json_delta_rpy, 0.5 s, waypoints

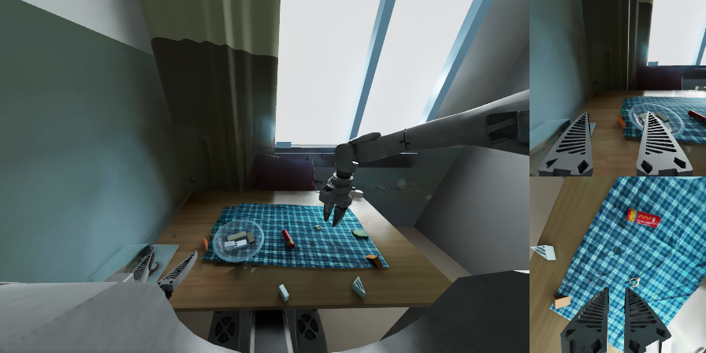R 262 -293 96, 3 -2 -100, 88 47 1, 34. L 58 291 165, 97 0 -24, 0 -100 0, 118. Base. Camera -243 25 586, 89 -3 -45, -3 -100 1

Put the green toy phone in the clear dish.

{"right": {"position": {"x": 6.0, "y": -133.6, "z": -12.6}, "rotation": {"roll": 0.9, "pitch": 0.6, "yaw": -26.7}, "grip": 0.30}, "left": {"position": {"x": 0.0, "y": 0.0, "z": -0.1}}, "base": {"forward": 0.0, "left": -0.2, "turn_left": 0.0}}
